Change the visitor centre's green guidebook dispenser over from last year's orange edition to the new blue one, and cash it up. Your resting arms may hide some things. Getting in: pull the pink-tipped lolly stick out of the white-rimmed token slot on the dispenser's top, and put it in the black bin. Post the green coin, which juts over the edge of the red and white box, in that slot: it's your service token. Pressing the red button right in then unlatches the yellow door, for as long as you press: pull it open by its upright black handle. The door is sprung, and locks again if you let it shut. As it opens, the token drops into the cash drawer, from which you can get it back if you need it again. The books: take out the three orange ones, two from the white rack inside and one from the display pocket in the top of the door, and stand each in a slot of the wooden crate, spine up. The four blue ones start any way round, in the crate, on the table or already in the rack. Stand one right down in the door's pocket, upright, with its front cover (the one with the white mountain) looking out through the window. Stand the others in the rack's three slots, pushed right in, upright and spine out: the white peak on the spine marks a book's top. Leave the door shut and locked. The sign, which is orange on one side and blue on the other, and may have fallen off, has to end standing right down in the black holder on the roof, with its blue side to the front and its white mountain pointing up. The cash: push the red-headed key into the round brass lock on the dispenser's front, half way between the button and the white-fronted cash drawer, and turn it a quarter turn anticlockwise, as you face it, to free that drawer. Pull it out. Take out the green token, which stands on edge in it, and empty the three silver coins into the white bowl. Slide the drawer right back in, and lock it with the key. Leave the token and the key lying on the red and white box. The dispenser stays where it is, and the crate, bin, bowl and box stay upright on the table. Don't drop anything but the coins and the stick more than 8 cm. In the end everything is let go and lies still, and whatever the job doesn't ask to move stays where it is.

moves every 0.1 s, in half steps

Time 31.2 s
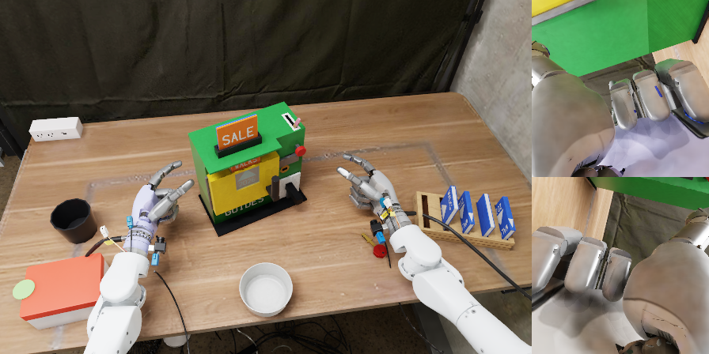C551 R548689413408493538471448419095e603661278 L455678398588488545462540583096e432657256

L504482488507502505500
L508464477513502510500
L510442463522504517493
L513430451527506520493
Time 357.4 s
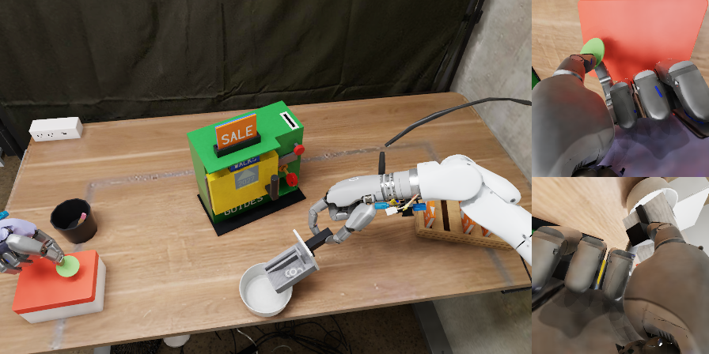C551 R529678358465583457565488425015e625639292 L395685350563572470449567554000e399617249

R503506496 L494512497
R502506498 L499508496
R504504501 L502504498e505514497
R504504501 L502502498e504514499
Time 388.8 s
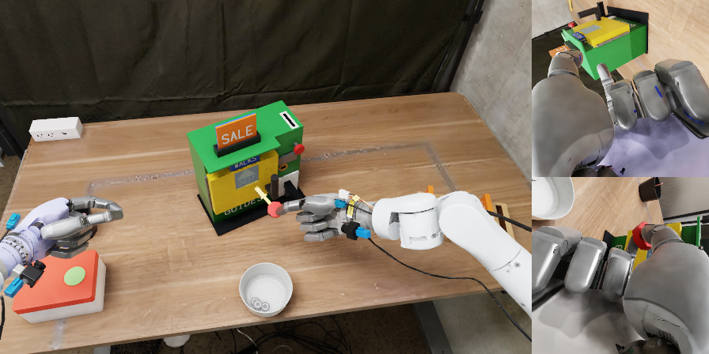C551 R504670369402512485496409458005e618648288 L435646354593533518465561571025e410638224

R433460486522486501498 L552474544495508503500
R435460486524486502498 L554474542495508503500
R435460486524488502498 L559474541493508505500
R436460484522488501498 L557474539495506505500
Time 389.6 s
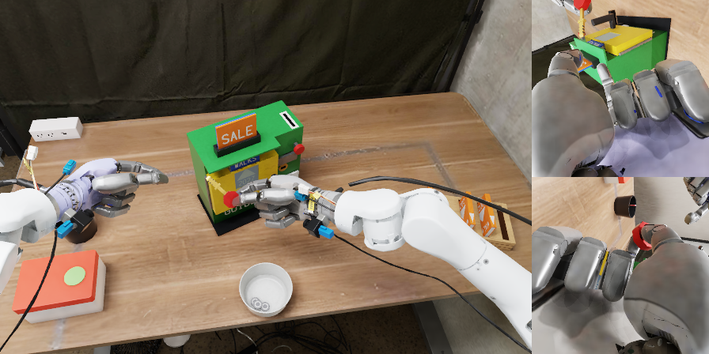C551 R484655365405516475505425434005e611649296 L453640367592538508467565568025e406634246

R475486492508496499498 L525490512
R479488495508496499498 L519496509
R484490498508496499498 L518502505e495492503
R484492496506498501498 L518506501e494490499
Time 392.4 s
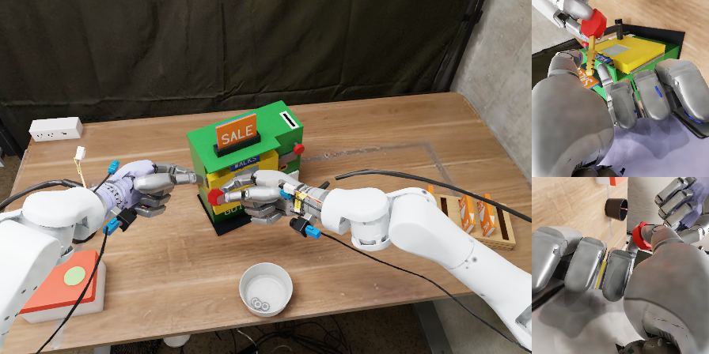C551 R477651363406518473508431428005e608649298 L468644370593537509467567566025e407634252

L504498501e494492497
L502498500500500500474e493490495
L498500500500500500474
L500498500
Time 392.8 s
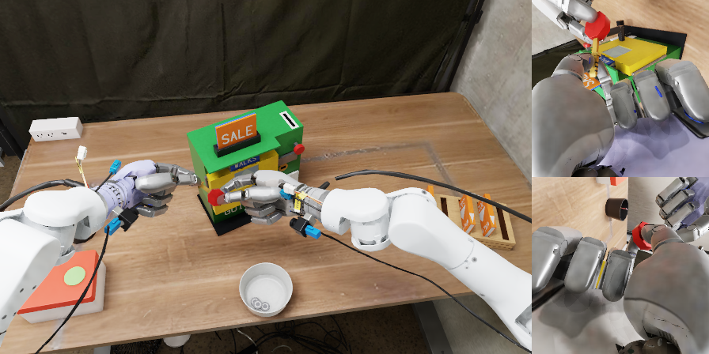C551 R478651364406519473507431428005e608649298 L468644370593536508468568566002e406633252

L498500502
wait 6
R500498500502500500530
R500498500502500500530
R500498498500498500518
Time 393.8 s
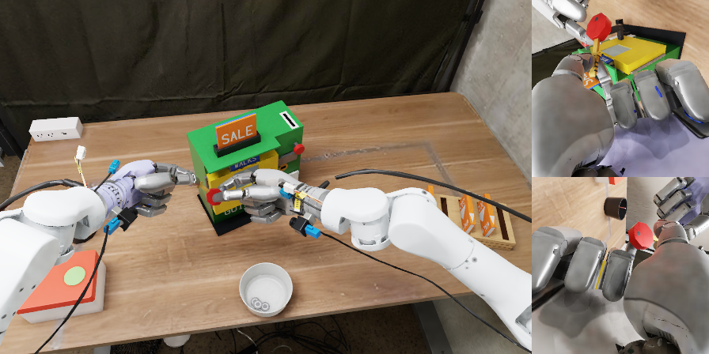C551 R477650364406518473508432427028e608649299 L468644370593536509467568566002e406633252

R500504498
R502504500
R502506500
R502506500
R515516492
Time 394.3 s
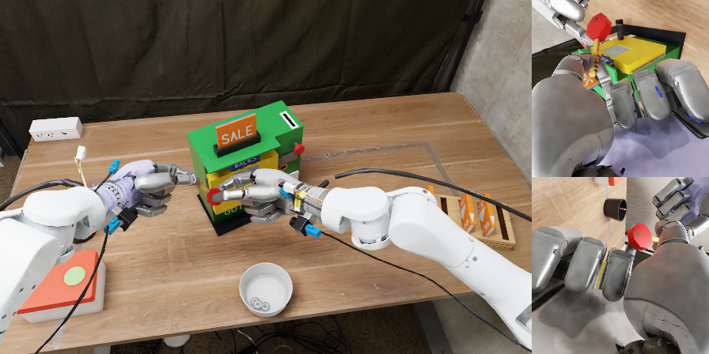C551 R478650363406518472509432427030e609648298 L468644370593536509467568566002e406633252

R526526486
R531530482
R520522489
R515518492
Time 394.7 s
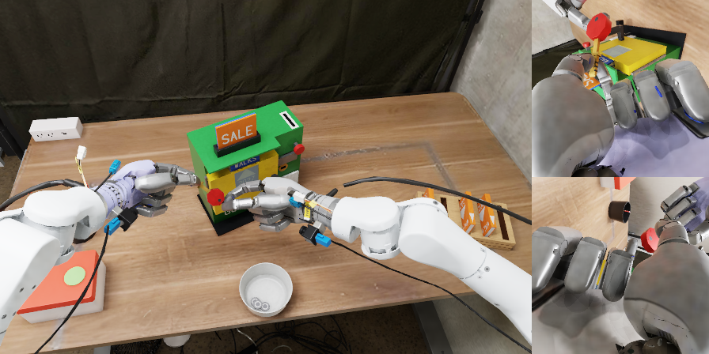C551 R482654361406518472509432427030e613648294 L468644370593536508467568566002e406633252

R515516492
R517518492
R515516492
R515516494
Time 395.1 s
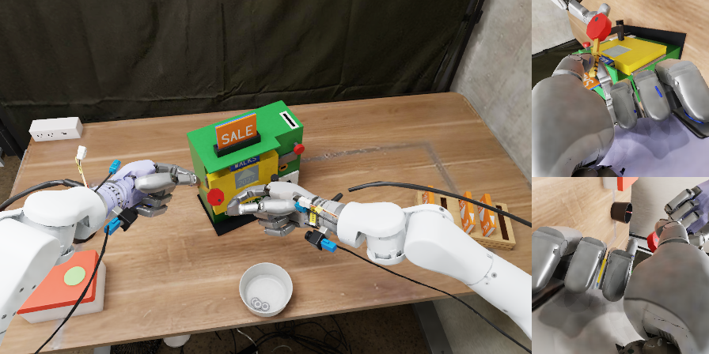C551 R484656359406518472509432427030e616648292 L468644370593536508467568566002e406633252

R513516494
R515516494
R511512494
R507510497
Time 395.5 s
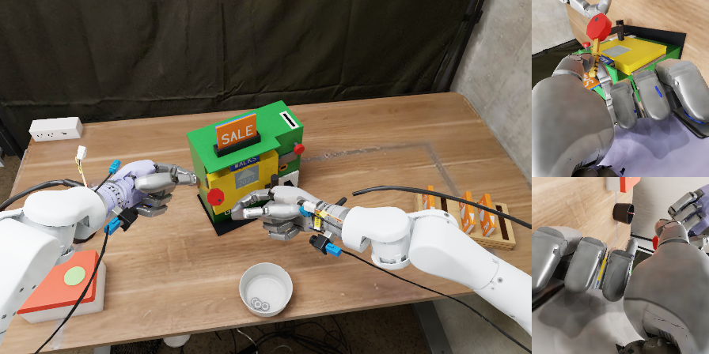C551 R486657358406518472508432427030e618648290 L468644370593536508467568566002e406633252

R504506501
R504506501
R504506501
R502506500
R502506500
R502506500
R502506500
R502506500
R502506500
R502506500
R502504500
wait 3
L480508501500496498500
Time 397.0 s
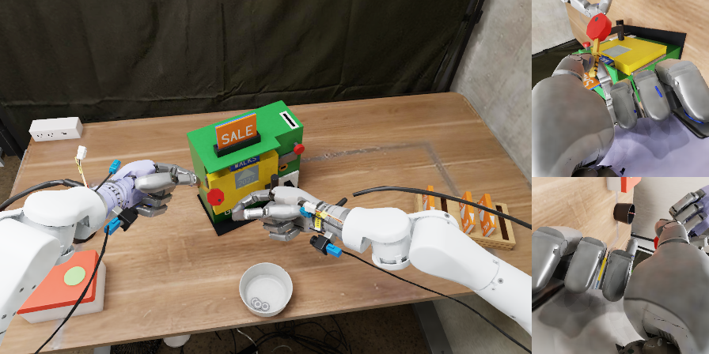C551 R486658358406518472508432427030e618648290 L468644370593536509467568566002e406633251

L457514502498494498500
L437524499494492497500
L429526500494492497500
L436526498494492497500e488480472
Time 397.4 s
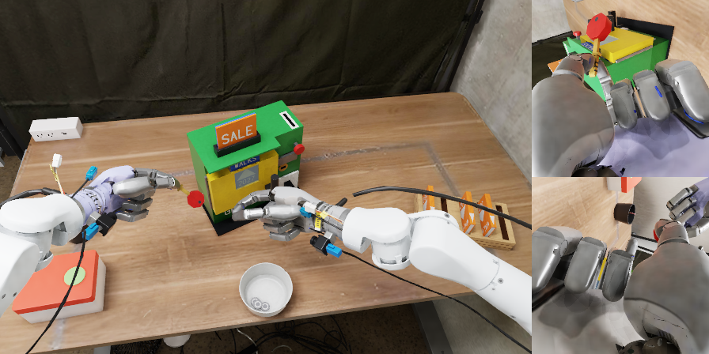C551 R486658358406519472508432427030e618648290 L456647370593534513466570563002e405631247

L436526496495492495500e488482472
L432528494495492495500
L426530495495492495500
L426528493494492497500
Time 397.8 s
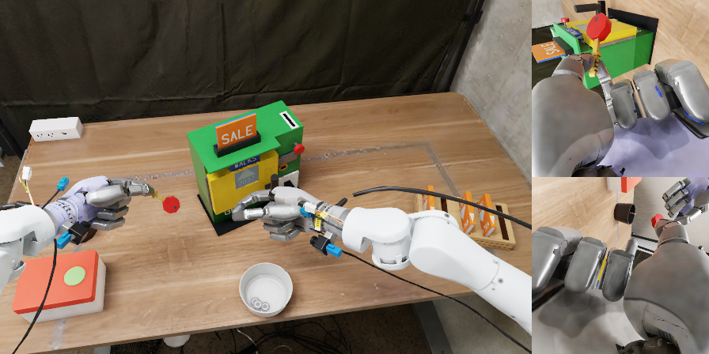C551 R486658358406519472508432427030e618648290 L443652370594531517465573559002e403629241

L427528491494492497500
L429528489497492495500
L429528487497492495500
L427528485497492495500
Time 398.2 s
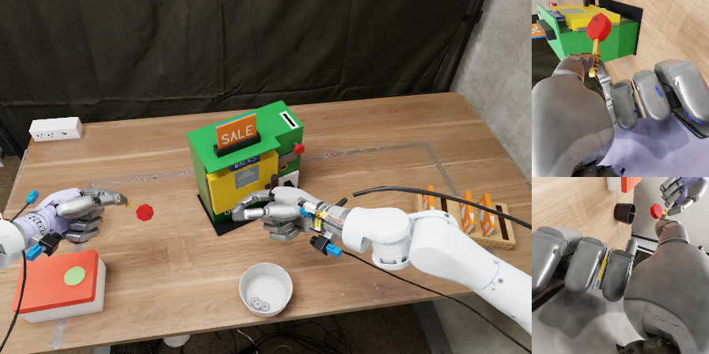C551 R486658358406519472508432427030e618648290 L429657368594528521465575556002e403628238

L427526485497492495500
L428526483496492497500
L430526481496492497500
L430526479497490495500
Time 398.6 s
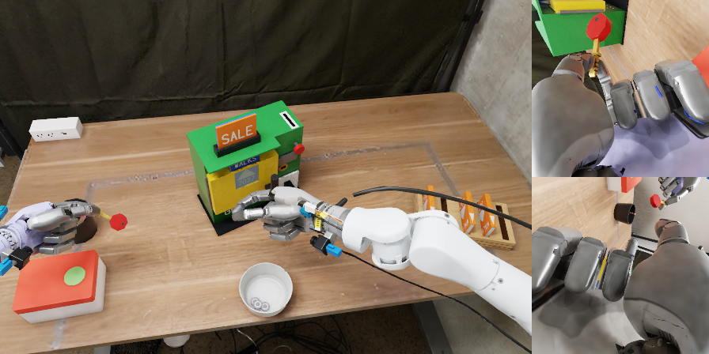C551 R486658358406519472508432427030e618648290 L415661365593526526464577553002e402627234

L431526477497490495500
L431526476497492495500
L433526476499492496500
L433526474499490496500e506510489
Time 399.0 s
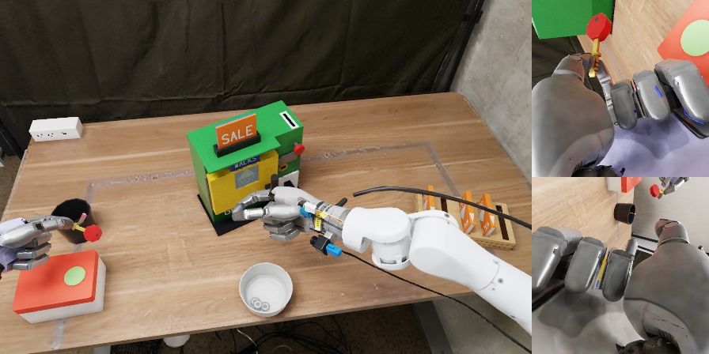C551 R486658358406519472508432427030e618648290 L401666360592524531463578550002e403627232

L434526470499490496500
L436526470499492496500
L436526470499492496500
L436528468499490496500
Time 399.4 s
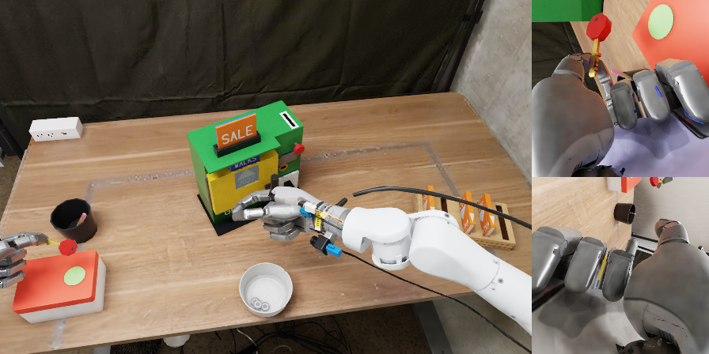C551 R486658358406519472508432427030e618648290 L389671355591522536462580547002e403628231

L436528466499490496500
L444530467499490496500
L454528473499492496500
L465524477501494496500
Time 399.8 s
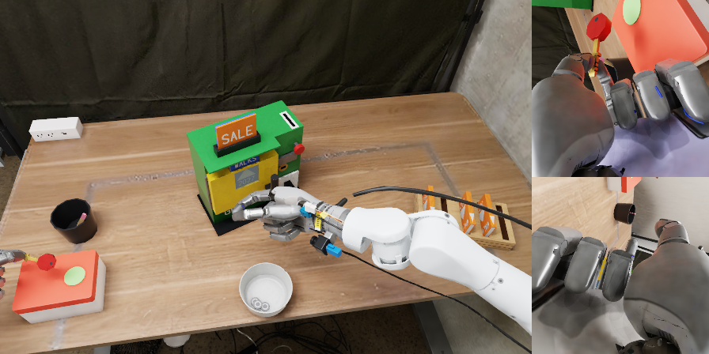C551 R486658358406519472508432427030e618648290 L378676349589520541461581545002e404629230

L472518484500494498500
L480514487
L487514492
L495516495
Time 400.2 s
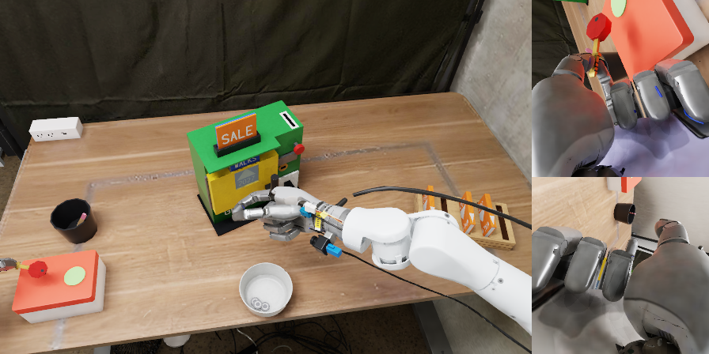C551 R486658358406519472508432427030e618648290 L374679347588519543461581544002e404630230

L500518498
L500518498
L500516498500500498500
L500514500
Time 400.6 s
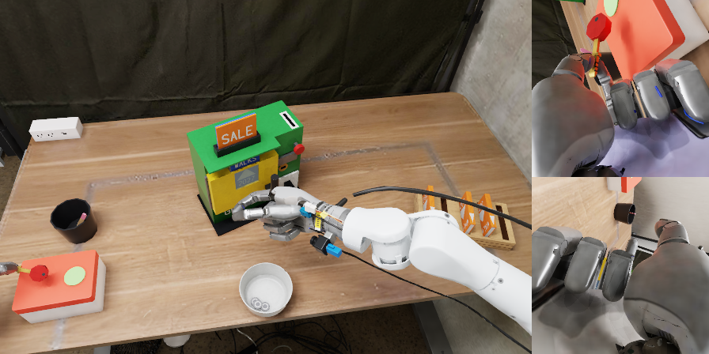C551 R486658358406519472508432427030e618648290 L373682346588519544461581544002e405631231

L500512500
L502506500
hold
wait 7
L502508502
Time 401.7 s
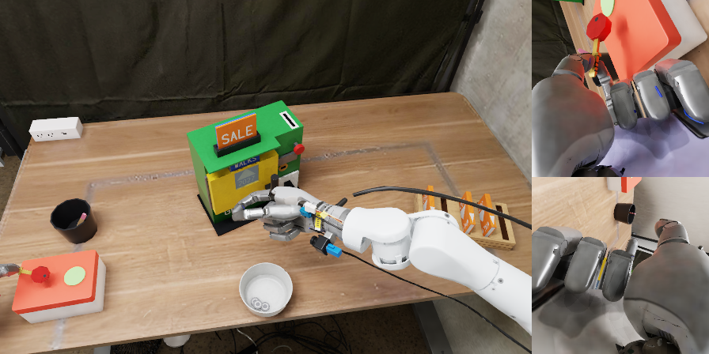C551 R486658358406519472508432427030e618648290 L373684346588518543461581544002e405632232

L503516505
L503522505
L501522504
L500512502500498500520
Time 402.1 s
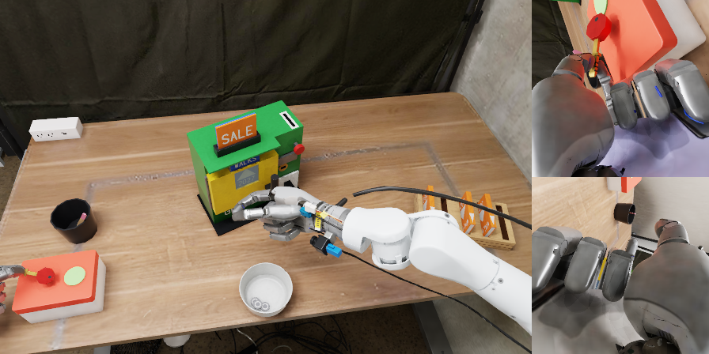C551 R486658358406519472508432427030e618648290 L374687347588518543461581544004e406633233

L500504500500498500520
L498500500500500500513
L496502497
hold
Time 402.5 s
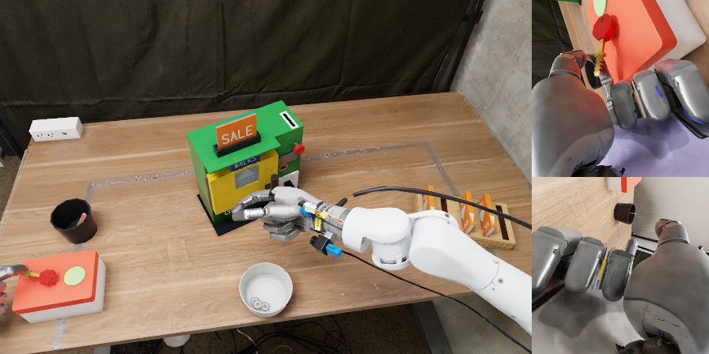C551 R486658358406519472508432427030e618648290 L374687347588518544462581544018e406633233

hold
hold
L488498498
L478496497
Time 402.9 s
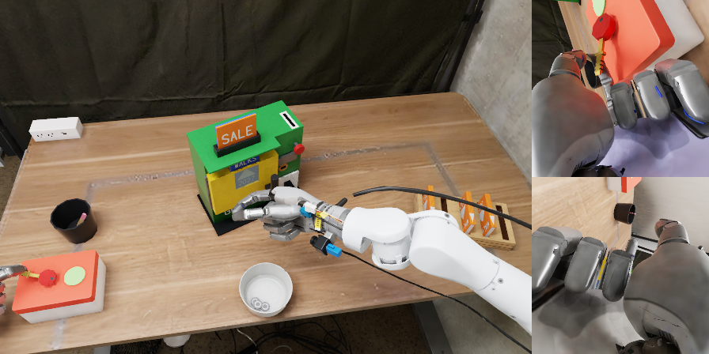C551 R486658358406519472508432427030e618648290 L373687347588518543462581544018e406633234

L480496499
L482496499
L484496500
L482496499
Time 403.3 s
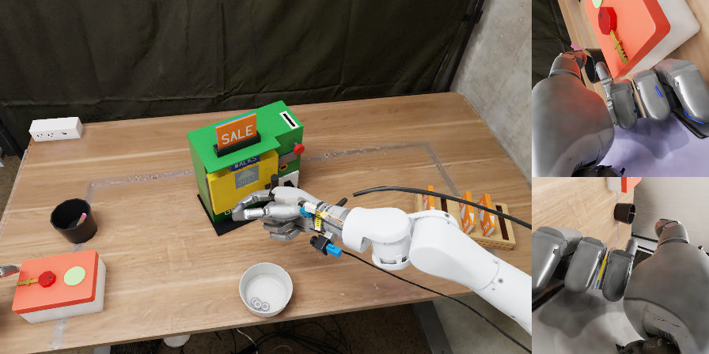C551 R486658358406519472508432427030e618648290 L370687346588518544462581544018e405632236

L488496500
L488500500
L486500498
L482500497
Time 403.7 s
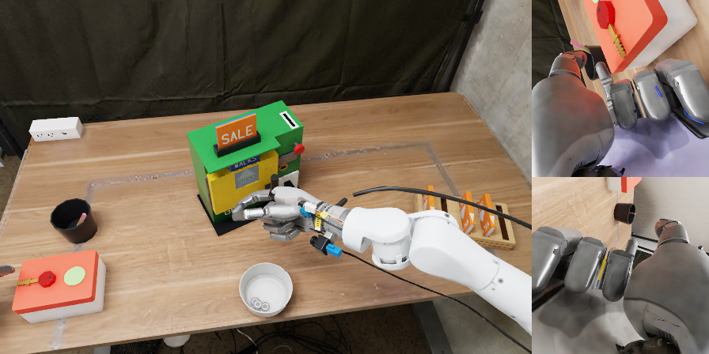C551 R486658358406519472508432427030e618648290 L368687346588518543462581544018e405632238

L486498500
L492498501
hold
hold
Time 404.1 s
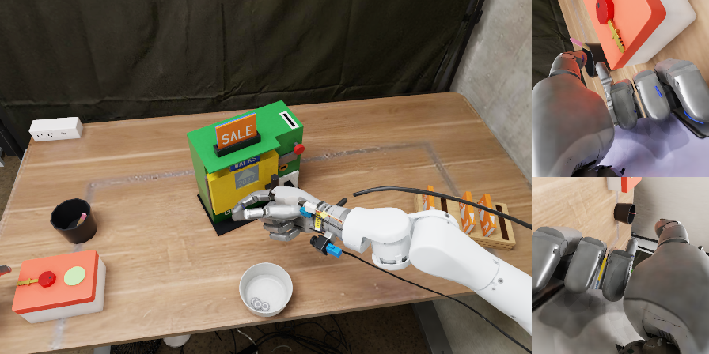C551 R486658358406519472508432427030e618648290 L366686346588518544461581544018e404631238

hold
L511502481497500510500
L523506465491500517500
L532510450489500521500
L532512448487500520500
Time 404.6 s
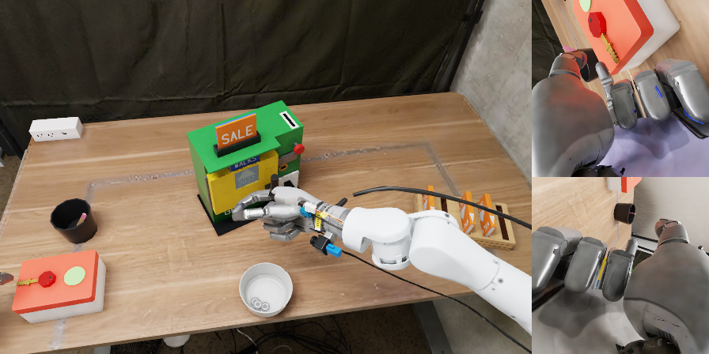C551 R486658358406519472508432427030e618648290 L370687341585531543451578540018e405630226

L532510446487502518500
L532510448489502519500
L519516466492500511500
L509520483
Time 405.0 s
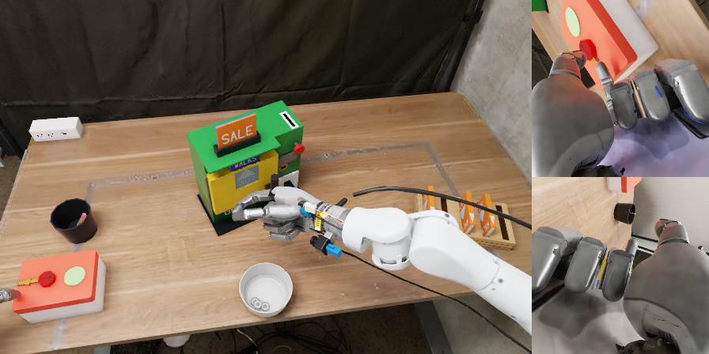C551 R486658358406519472508432427030e618648290 L375689334582542540444575536018e406627216

L499520494
L499518496
L498512498
L500510500
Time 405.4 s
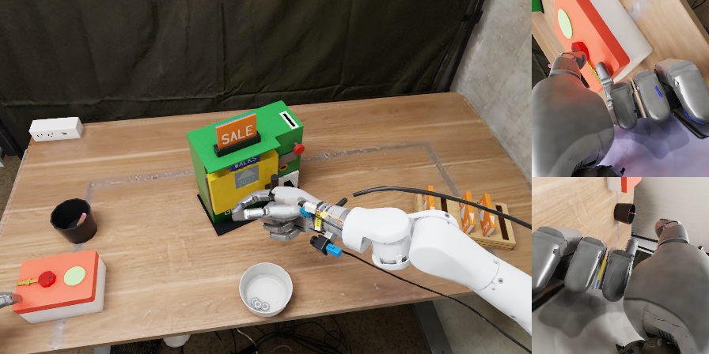C551 R486658358406519472508432427030e618648290 L375692333582542540444575536018e406628216

L505508495
L509504491
L512502488
L512502486
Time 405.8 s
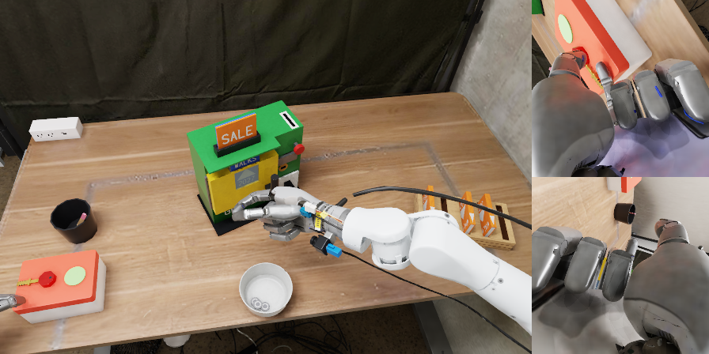C551 R486658358406519472508432427030e618648290 L377692332582542540444575536018e407628214

L512502486
L512502486
L508502489
L501502492
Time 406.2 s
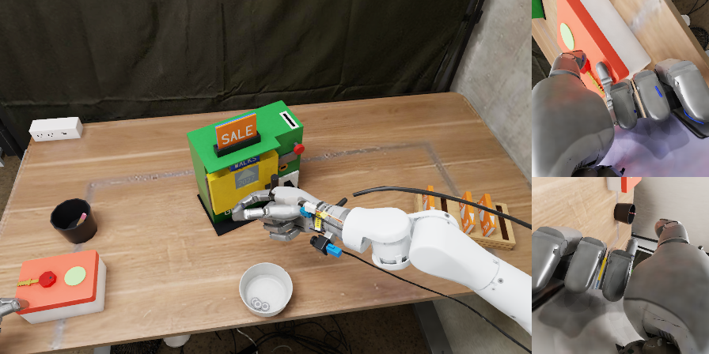C551 R486658358406519472508432427030e618648290 L379692330582542540444575536018e408628211

L499494496
L498488498
L498478500
L498472500
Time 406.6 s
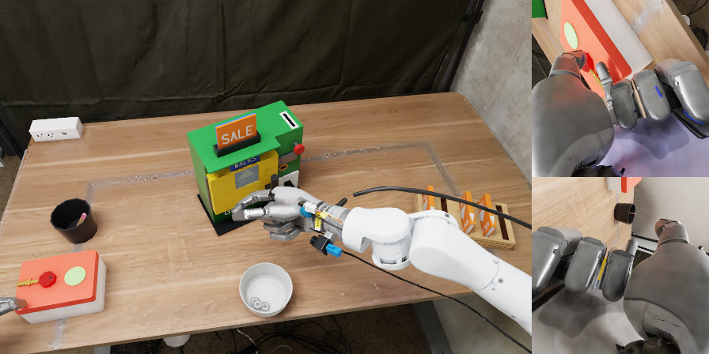C551 R486658358406519472508432427030e618648290 L379690330582542540444575535018e408628211

L498480500
L500492500
L500500498
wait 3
L491506505
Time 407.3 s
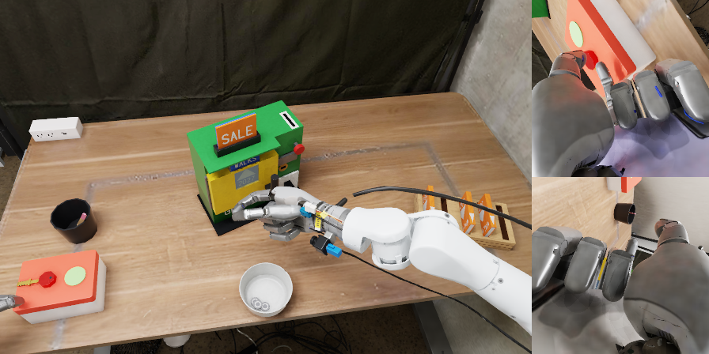C551 R486658358406519472508432427030e618648290 L378688330582542540444575535018e407627211

L486512512
L487514516
L492510515
L495510509
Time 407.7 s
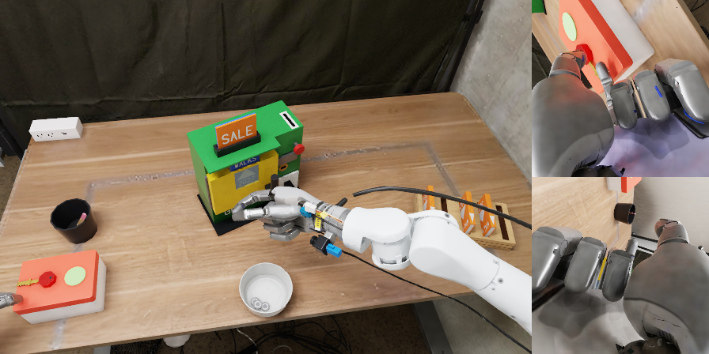C551 R486658358406519472508432427030e618648290 L376690332581542540444575535018e406627214

L499514504
L502512500
L500510500
L500512500
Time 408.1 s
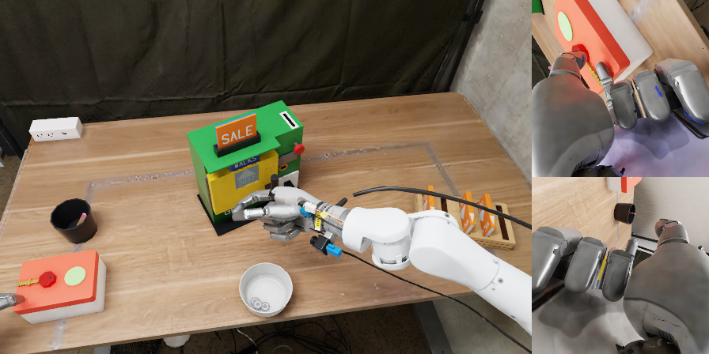C551 R486658358406519472508432427030e618648290 L376692333582542540444575535018e406628215

L500512500
L500512500
L500512498
L501512496
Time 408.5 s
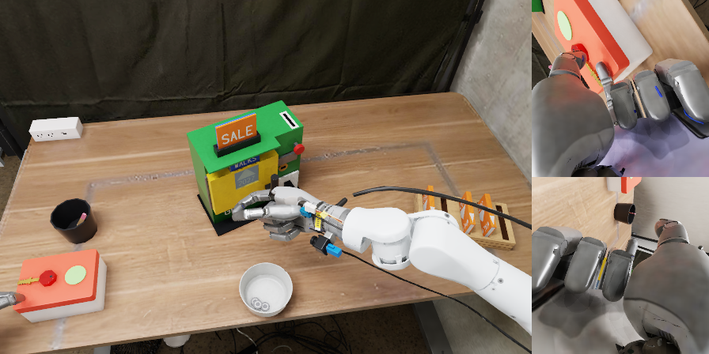C551 R486658358406519472508432427030e618648290 L376692334582542540444575536018e406628216

L503512494
L503512494
L501512494
L501512494
L501512494
L501512494
L501512494
L503510494
L503510494
L501510494
L501510494
L501510494
L506510489
L511508483
L515508480
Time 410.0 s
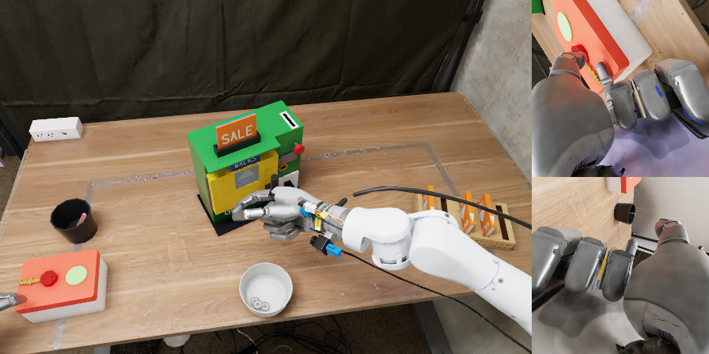C551 R486658358406519472508432427030e618648290 L377692333581542540444574537018e407629214

L513508480
L513508480
L513508480
L508508485
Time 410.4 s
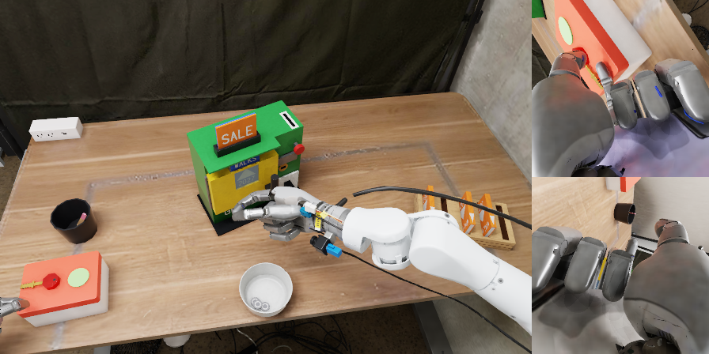C551 R486658358406519472508432427030e618648290 L379692330581542540444574537018e408629211

L504508488
L501500492
L501492492
L501476496
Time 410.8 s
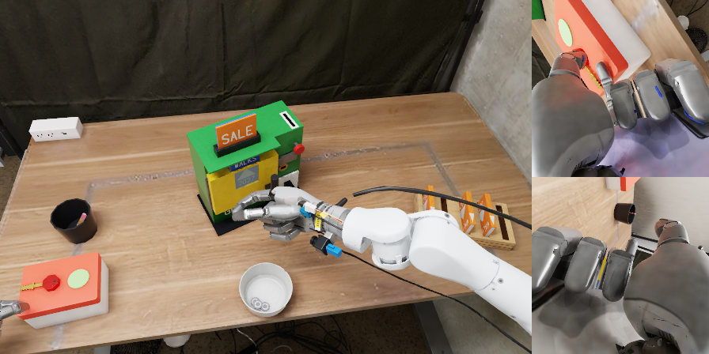C551 R486658358406519472508432427030e618648290 L380692329582542540444575535018e408628210

L500462500
L499466504
L499480504
L500492502
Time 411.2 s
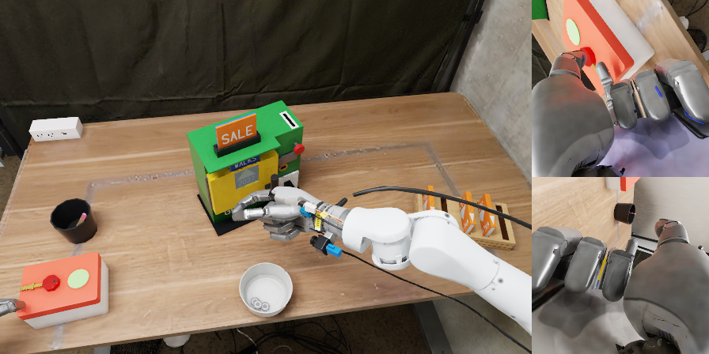C551 R486658358406519472508432427030e618648290 L380688328581542540444575535018e408627209

L499492504
L499492504
L499492504
L499492504
L499492504
L499492504
L499494504
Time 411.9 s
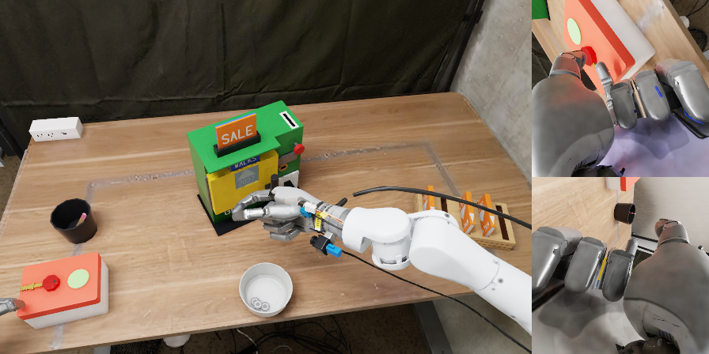C551 R486658358406519472508432427030e618648290 L379688329581542540444575535018e408627209

L502496502
hold
hold
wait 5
R504490517508500501500
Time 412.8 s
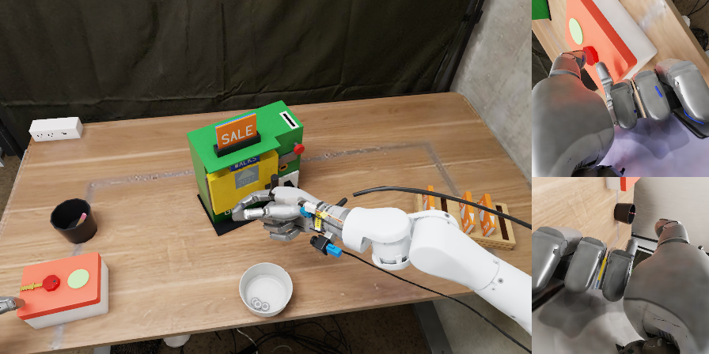C551 R486657359406519472508432427030e618647290 L380687329582542540444575535018e408626209

R505480531516498502500
R509468548522496503500
R510462556526494504500
R507470546520496503500
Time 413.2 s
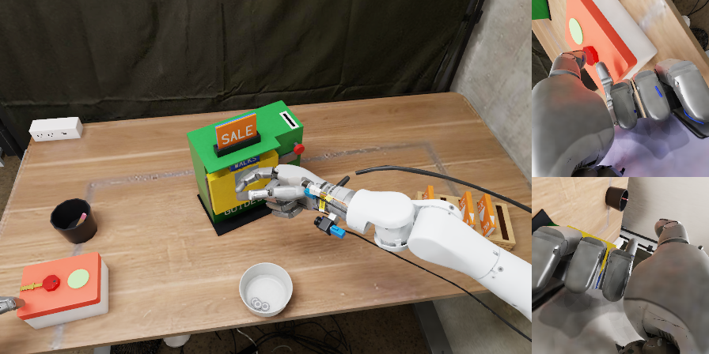C551 R488651368406521473512444418030e619645293 L380687329582542540444575535018e408626209

R510472544520496503496
R511466550524492502500
R513468550522494501500
R517460559526494500500 L487480494
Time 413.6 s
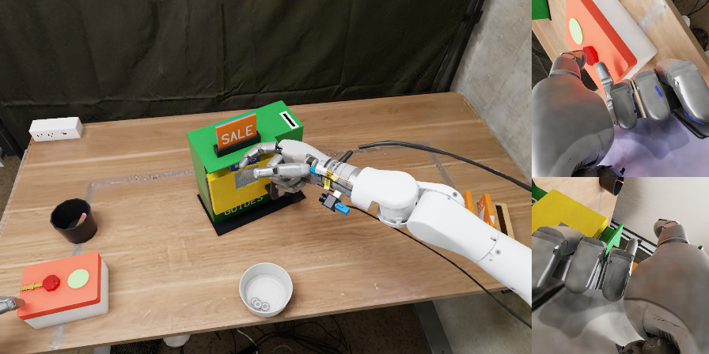C551 R490645377407524472516458411028e619642298 L379687329582542540444575535018e408626208

R521454566533490499500 L475458488
R527448575535490495500 L494434499510500500500
R527450575535490493500 L520422513519500497500
R521460562529490492495 L548438519519500495508
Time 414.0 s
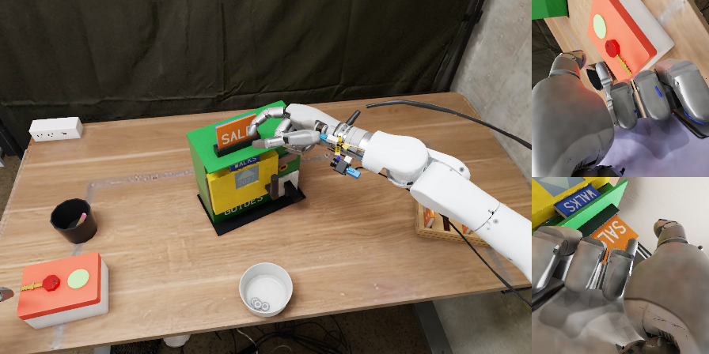C551 R496636390411535472522480405027e617637305 L381675329582537543445573541020e409626205

R517470551522492491495 L556454520519500495508
R512476544520492491500 L563464522517502494500
R506482529513494494500 L540476514511502496500
R506488527511494492500 L542476516511502496500e519528497
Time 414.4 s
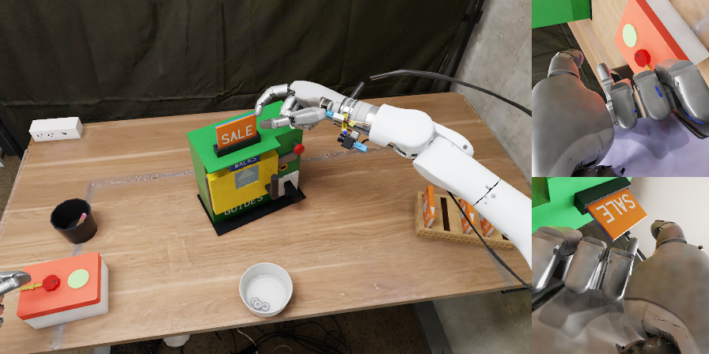C551 R498632398414543472526490404023e615632311 L390668333584530546448570548025e413630202

R508496529516492488500 L554472520515502496500e527536494
R509492538518492487500 L567466526517502494500
R504492525511494492500 L546476517510502498500
R503498523510494489500 L546476515510502498500
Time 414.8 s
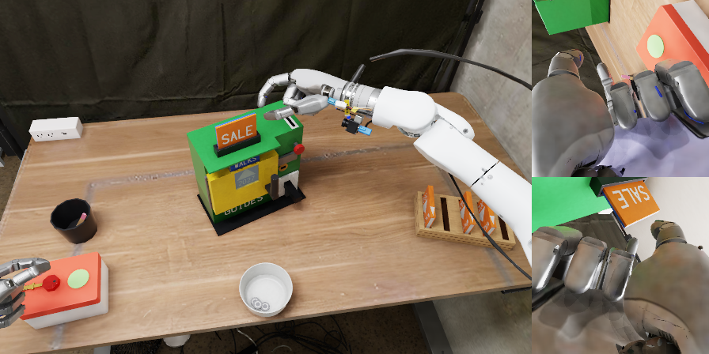C551 R500632404420553473530497405023e612628316 L400663336584524548450567555025e417635201

R500510524511492483500 L554472518513502496500
R502512529513492482500 L569466523515504494500
R499504520510494489500 L546476515511502496500
R496510514507494491500 L543478512509502497500
